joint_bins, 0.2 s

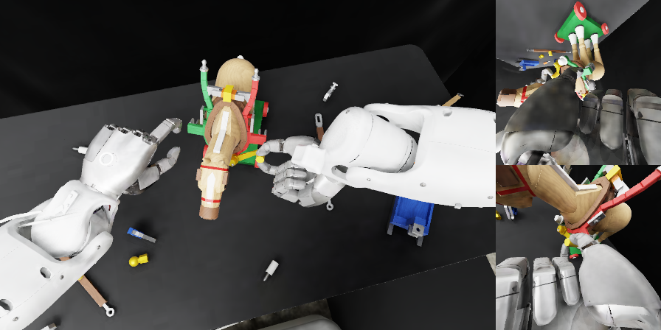R joints 101 -41 -26 97 80 -41 -16, 469 -31 169, 51 81 -28, 51 -1 86, 13, tips -37 -89 191, -35 -109 191, -18 -80 94, 2 -81 88, 23 -81 82. L joints 86 -52 -22 89 -108 -41 -5, 525 114 194, 49 -53 -69, 68 -26 68, 27, tips -40 82 194, -39 116 194, -17 77 97, 3 78 91, 24 78 85. Camera 265 36 727, 33 -7 -94, -21 -98 0

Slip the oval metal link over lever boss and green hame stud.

128 128 128 128 128 128 128 0 128 128 128 128 128 128 128 128 128 128 128 128 128 128 128 130 118 121 122 134 141 150 78 128 128 128 128 128 128 128 128 128 128 128 128 128 128 128
